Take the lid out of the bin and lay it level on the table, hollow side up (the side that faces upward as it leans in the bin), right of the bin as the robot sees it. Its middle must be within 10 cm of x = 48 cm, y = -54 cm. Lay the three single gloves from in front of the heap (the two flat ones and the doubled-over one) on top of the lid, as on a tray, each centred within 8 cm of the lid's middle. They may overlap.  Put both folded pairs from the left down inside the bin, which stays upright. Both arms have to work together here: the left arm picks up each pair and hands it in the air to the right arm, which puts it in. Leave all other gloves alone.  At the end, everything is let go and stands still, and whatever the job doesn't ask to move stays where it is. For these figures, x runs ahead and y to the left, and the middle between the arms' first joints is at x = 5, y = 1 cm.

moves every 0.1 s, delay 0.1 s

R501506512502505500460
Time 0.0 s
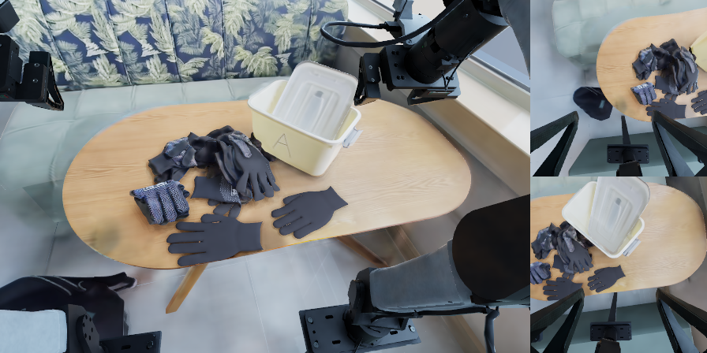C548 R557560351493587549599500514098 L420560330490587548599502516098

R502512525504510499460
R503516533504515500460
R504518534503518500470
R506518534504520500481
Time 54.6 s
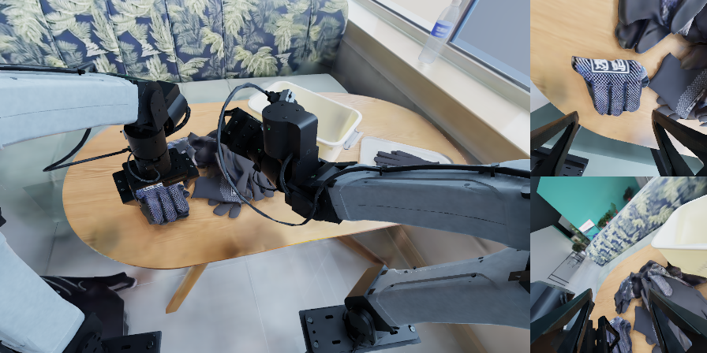C548 R493583359454518587573564525076 L455618338492599509584502554098

R498505498501503500500
R498505498501503499500
R501504499501503499500
R503503499501503499500
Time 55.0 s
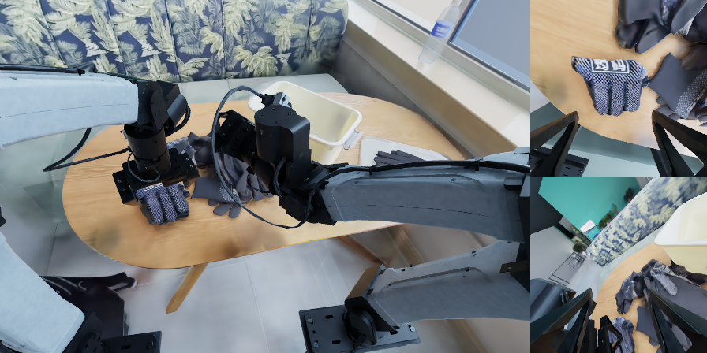C548 R491583358454517587572564526076 L455618338492599509584502554098

R505502500501503499500
R505503499500503499500
R505503499500503499500
R505503499500503499500
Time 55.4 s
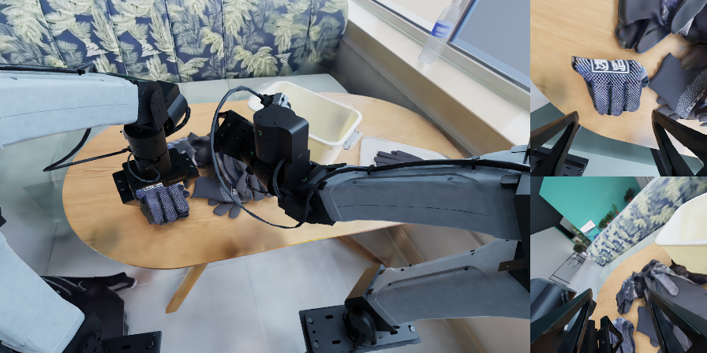C548 R491583358454516587572564526076 L455618338492599509584502554098

R504503499
R504503499
R503503499
R502503499
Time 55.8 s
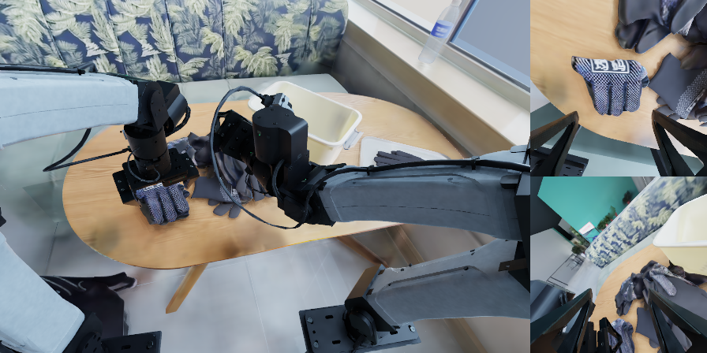C548 R491583359456516588573564524076 L455618338492599509584502554098

R501503498
R501502498
hold
hold
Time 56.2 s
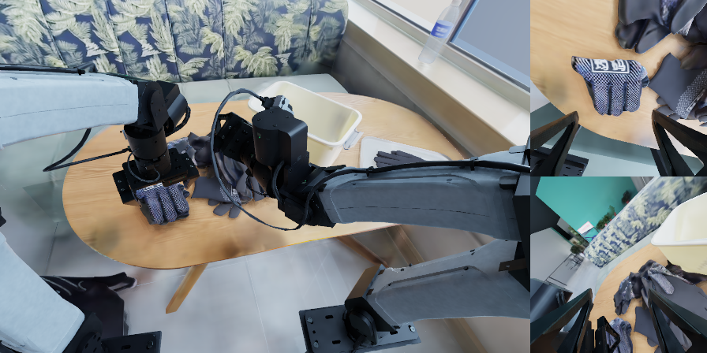C548 R492584358457517589573563524076 L455618338492599509584502554098

hold
hold
hold
hold
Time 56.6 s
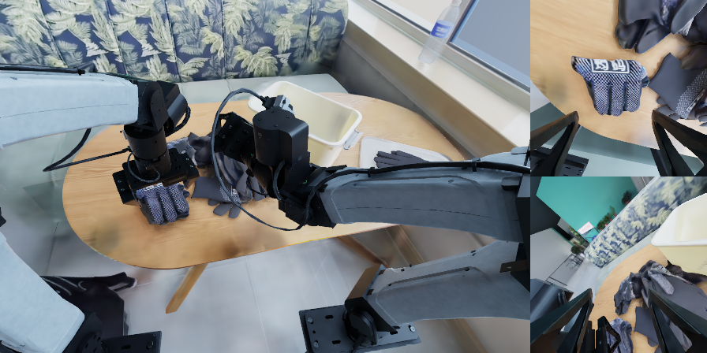C548 R492584358457516589573564524076 L455618338492599509584502554098

hold
L499506501
L499512501500502500500
L499510500
L498505499
hold
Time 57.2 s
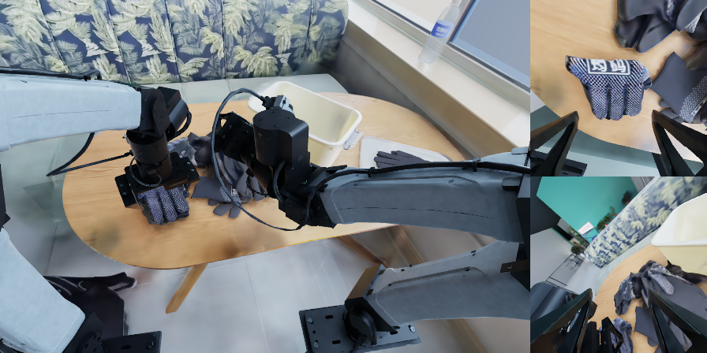C548 R492584358457516589573564524076 L455621339492599509585502553098

hold
L498504501
L498508502
L498512501
L498513500
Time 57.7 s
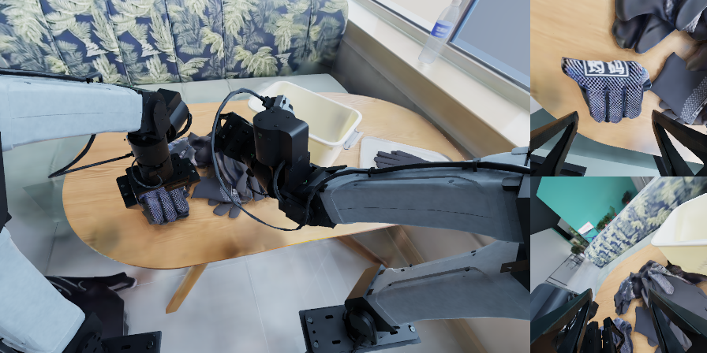C548 R492584358457517589573564524076 L455623339493599510585501553098

L498512500
L498510500
L498508501
L498508501
